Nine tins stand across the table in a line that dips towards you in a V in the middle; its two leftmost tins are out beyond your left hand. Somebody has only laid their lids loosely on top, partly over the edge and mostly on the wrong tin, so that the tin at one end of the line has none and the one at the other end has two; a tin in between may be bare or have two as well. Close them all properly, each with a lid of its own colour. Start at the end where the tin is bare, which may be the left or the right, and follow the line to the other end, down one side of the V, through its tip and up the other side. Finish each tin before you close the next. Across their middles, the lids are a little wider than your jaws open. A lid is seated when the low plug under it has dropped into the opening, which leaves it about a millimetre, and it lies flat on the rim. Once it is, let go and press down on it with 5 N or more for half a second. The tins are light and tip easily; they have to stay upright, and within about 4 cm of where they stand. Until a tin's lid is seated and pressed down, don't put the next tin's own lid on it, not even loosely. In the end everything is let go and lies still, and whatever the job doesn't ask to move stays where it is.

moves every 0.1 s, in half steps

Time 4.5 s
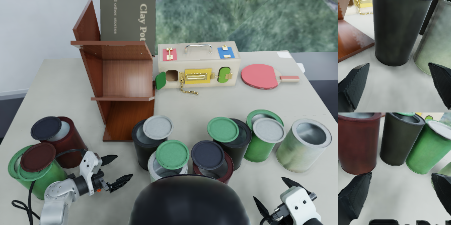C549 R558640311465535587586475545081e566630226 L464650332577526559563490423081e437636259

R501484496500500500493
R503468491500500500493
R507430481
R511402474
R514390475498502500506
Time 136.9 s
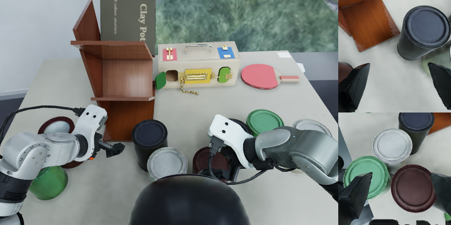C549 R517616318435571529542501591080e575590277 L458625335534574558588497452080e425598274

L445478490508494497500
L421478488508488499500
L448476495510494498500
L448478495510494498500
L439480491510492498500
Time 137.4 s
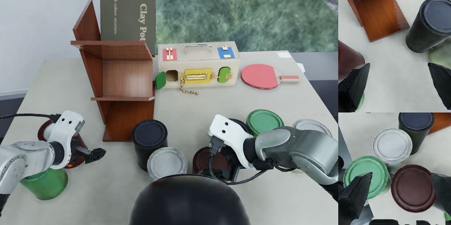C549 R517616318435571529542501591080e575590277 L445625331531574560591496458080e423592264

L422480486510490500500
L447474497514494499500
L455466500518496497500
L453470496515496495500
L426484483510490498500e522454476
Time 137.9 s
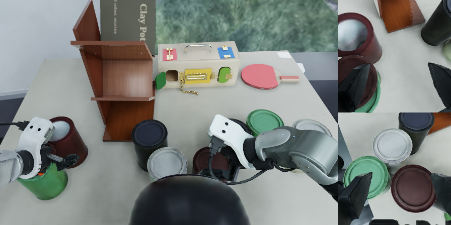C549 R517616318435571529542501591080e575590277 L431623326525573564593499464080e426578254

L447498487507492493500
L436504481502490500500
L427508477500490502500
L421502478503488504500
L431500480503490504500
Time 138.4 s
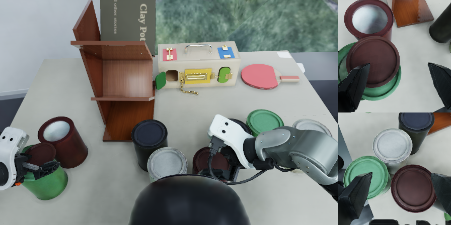C549 R517616318435571529542501591080e575590277 L419624322524571566595496470080e427577252

L442498484505492503500e494510491
L451498488505494505500e492514491
L455506488501494506500
L460516483495494505500
L468506490499496504500
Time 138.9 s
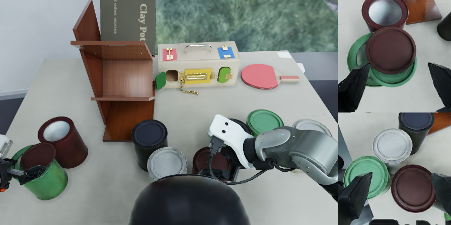C549 R517616318435571529542501591080e575590277 L412625319521571567596496473080e426579251

L475502494
L479506498
L484510501
L486508501
L488504502
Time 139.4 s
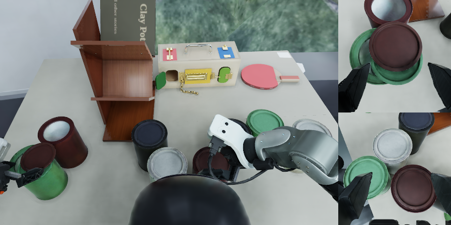C549 R517616318435571529542501591080e575590277 L410627319521571567596496473080e425580251

L488504502
L490502502
L490500500
L490498500
L490496500
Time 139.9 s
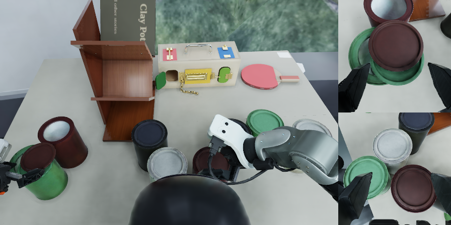C549 R517616318435571529542501591080e575590277 L410628319521571567596496473080e425580252

L490496500
L490496500
L492494501
L494496501
L496498501
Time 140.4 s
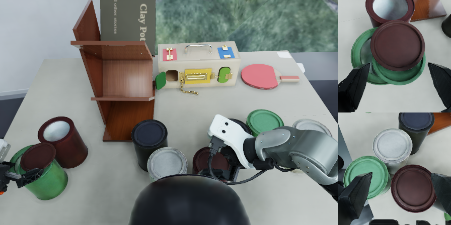C549 R517616318435571529542501591080e575590277 L409628319521571568596497474080e425580252

L496498501
hold
hold
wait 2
L500506502500498500500
L503514506
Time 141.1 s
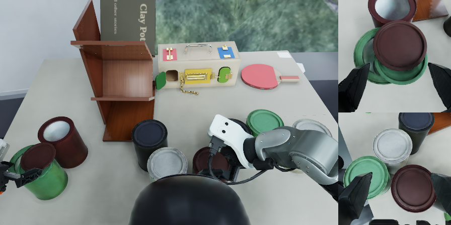C549 R517616318435571529542501591080e575590277 L408628319519571568597499475080e425580252

L506516509
L510520510
L508514511
L508510513
L504506511
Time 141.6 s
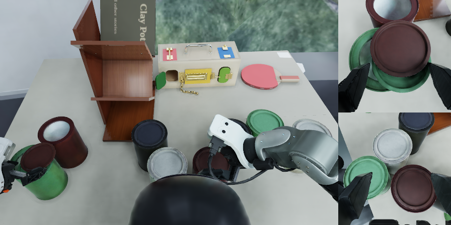C549 R517616318435571529542501591080e575590277 L409630321519571568597498475080e424582253

L506504511
L505506507
L505508507
L505508507
L505508507
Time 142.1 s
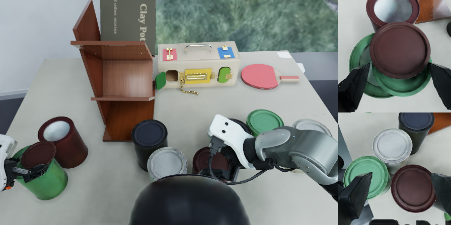C549 R517616318435571529542501591080e575590277 L409630323519570569597499475080e424583254

L507510505500500498495
L507508503499500496494
L507506503497500496495
L508504501497502496506
L506494499
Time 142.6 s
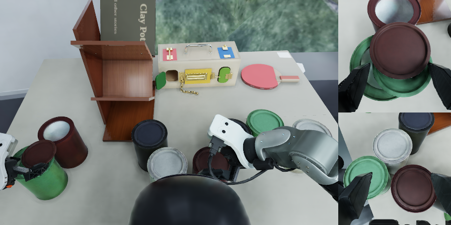C549 R517616318435571529542501591080e575590277 L409630324518570569597499475079e423584254

L506486499
L506478499
L502472502
L502478502
L502488502
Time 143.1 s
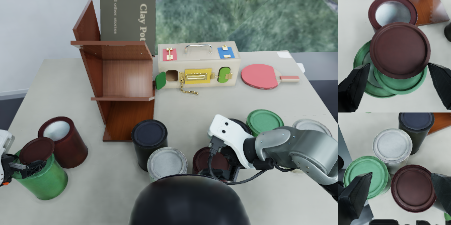C549 R517616318435571529542501591080e575590277 L410627324519571568597498475079e424583254

L504496499
L502496502
L504496501
L504498501
hold
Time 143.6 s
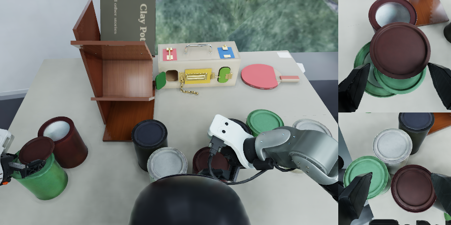C549 R517616318435571529542501591080e575590277 L410626324519570568597498475079e424583254

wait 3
L504500509500494500500
L507500517500490500500
L513498536500478500500
L515500552498468500500
L518502556498464498500
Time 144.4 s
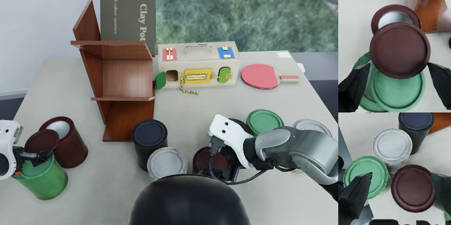C549 R517616318435571529542501591080e575590277 L412626331509570570599499488079e423586257

L514504546498468498500
L508504535498472500500
L506504521500482500500
L505506517500486498500
L505506517500488500500
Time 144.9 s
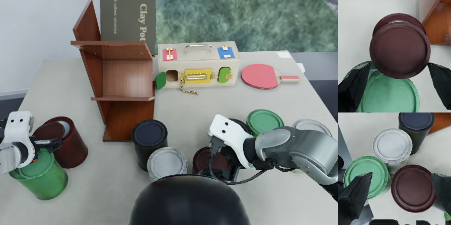C549 R517616318435571529542501591080e575590277 L413627337498571570600500503079e422591263

L509508519500490498500
L507504515500492500500
L504508511
L506510509
L503508506
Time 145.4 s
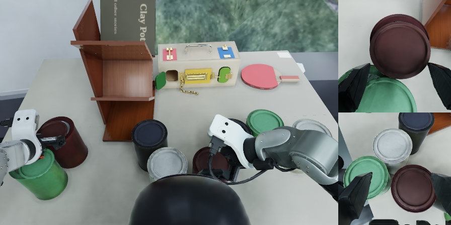C549 R517616318435571529542501591080e575590277 L414629340494572570600500509079e423593266

L503508506
L505508505
L505506503
L502504502
L502502502
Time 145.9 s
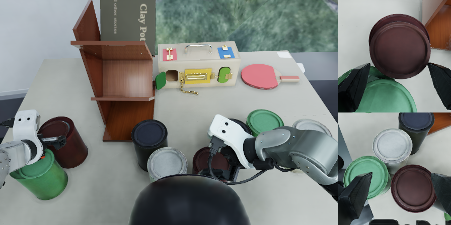C549 R517616318435571529542501591080e575590277 L414630340494571570600500509079e423594266

L502502502
L504502501
L504502501
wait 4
L501502508
L501502518
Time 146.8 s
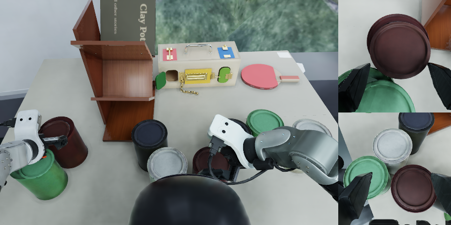C549 R517616318435571529542501591080e575590277 L416631342495571570600499508079e423594267

L498502521
L488502514
L489502508
L493500505
L494500503
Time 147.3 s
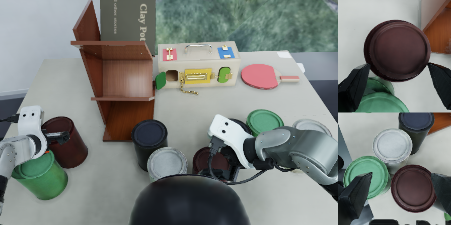C549 R517616318435571529542501591080e575590277 L415631345495571570600499509079e424595270

L496500501
L498498500500500500514
L498496500
L496498501
hold
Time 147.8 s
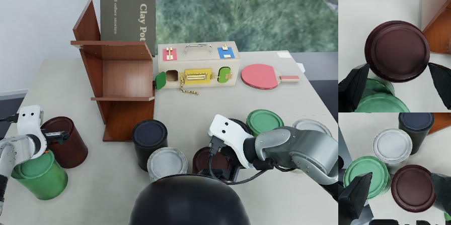C549 R517616318435571529542501591080e575590277 L415631345495571570600499509080e424595270

hold
hold
L502498498
L501498494
L501490496
L499480496
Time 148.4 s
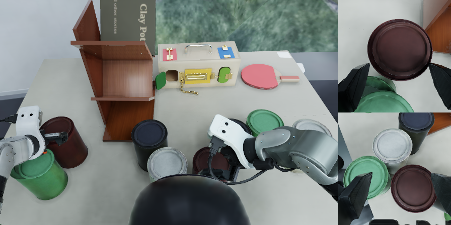C549 R517616318435571529542501591080e575590277 L414630344494571570600500509080e424595270

L502482500
L500492498
L498496498
L500496498
L498496498
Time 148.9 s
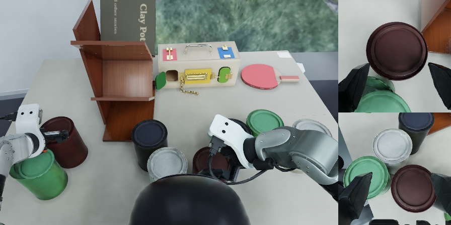C549 R517616318435571529542501591080e575590277 L415629344495572570600499508080e424595270

L498496498
hold
hold
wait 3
L501498504500500500460
L501496508500500500460
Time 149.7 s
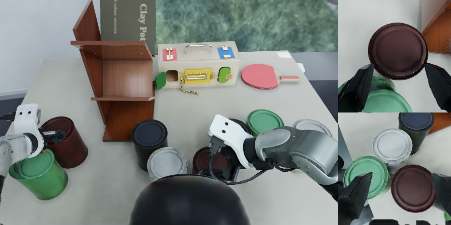C549 R517616318435571529542501591080e575590277 L415628344495571570600499509058e424594270

L501496518500500502460
L500504524498500502460
L499510529496500503472
L497514527496500503489
L493518516
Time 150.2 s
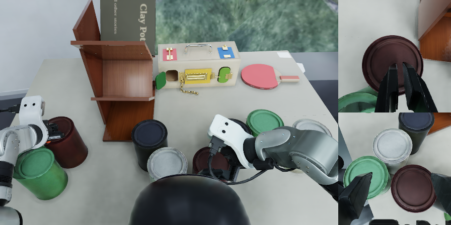C549 R517616318435571529542501591080e575590277 L416628350496570571600498508007e427595276

L491522506
L492518503
L497520505
L497516507
L495514507
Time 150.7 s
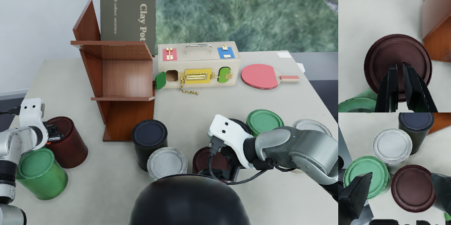C549 R517616318435571529542501591080e575590277 L414631351495570571600498509007e427596277

L491514497
L492512489
L502514498
L511516506
L516516511
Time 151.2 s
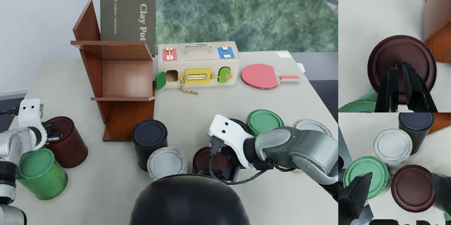C549 R517616318435571529542501591080e575590277 L413631352494569572600499510007e427597277

L513522502494502501500
L509528492494502501500
L510532488494502501500
L508530486490500500500
L507532482488502500500
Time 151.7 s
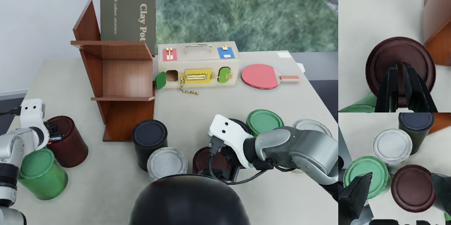C549 R517616318435571529542501591080e575590277 L413631353493567574600499510007e427598276

L506536479488502500500
L506536479488502500500
L507536481487500498500
L507536482486500499500
L507536482486502499500
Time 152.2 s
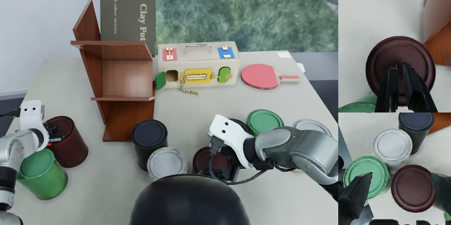C549 R517616318435571529542501591080e575590277 L413631352493565575600499510007e426598275

L505536483484502499500
L505536483484502501500
L505536483486502501500
L508534486488502500500
L503534485486502501500
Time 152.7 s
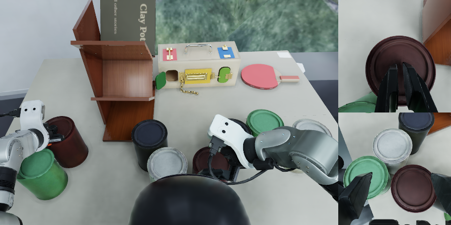C549 R517616318435571529542501591080e575590277 L413631352493566575600499509007e426598275

L503534485486500499500
L503534485486500501500
L508534486487502498500
L506534487486502501500
L503534485486500501500
L503534485486500501500
L506534487487502498500
L503534485487502498500
L504528489488502500500
L504520491486502501500
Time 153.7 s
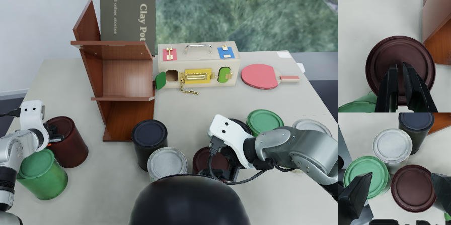C549 R517616318435571529542501591080e575590277 L413631352494566575600499509007e426597275

L505504493486500501500
L504486497488502500500
L501472492492504501540
L494460489496504503540
L489462461498510502540
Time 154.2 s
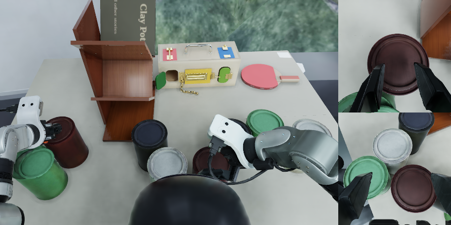C549 R517616318435571529542501591080e575590277 L414627349496572569600498507045e427594276

L485470438496516503540
L490478445498518502529
L505488450498524500513
L504494442498524498500
L493494428498524500500
